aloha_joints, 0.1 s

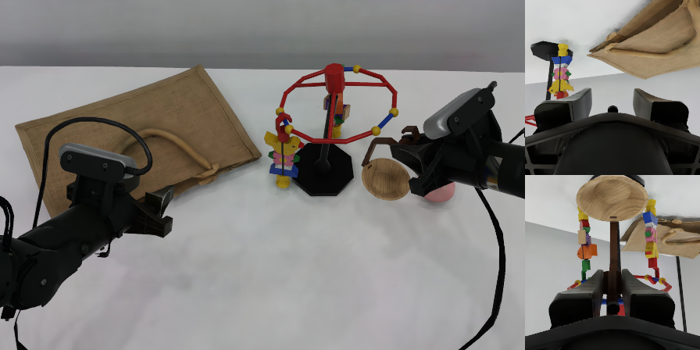R joints -9 97 -41 -80 -38 49, 378 -180 195, 60 59 -53, -69 73 3, 18. L joints -24 83 -20 -4 -25 4, 312 179 183, 77 -30 -56, 36 93 -1, 49. Camera 4 1 698, 54 4 -84, 3 -100 -2
[-0.418, 1.442, -0.356, -0.069, -0.430, 0.078, 0.49, -0.153, 1.696, -0.718, -1.389, -0.661, 0.859, 0.18]

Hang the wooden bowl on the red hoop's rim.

[-0.418, 1.442, -0.356, -0.069, -0.430, 0.078, 0.51, -0.137, 1.721, -0.740, -1.369, -0.666, 0.825, 0.00]
